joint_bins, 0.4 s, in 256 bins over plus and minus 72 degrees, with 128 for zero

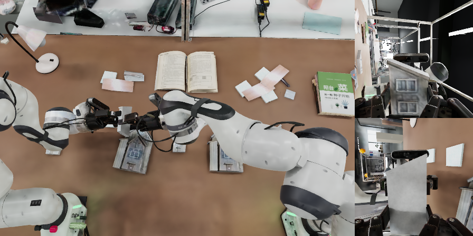R joints 65 33 -3 -95 117 150 -40, 328 241 241, -2 93 -38, 1 -37 -93, 62. L joints 8 28 -6 -145 -91 73 82, 367 248 238, 3 -93 36, -1 36 93, 63. Camera 1 4 1129, 38 2 -93, 3 -100 -1

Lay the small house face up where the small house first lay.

128 128 128 128 129 127 127 255 128 128 128 128 128 128 128 69
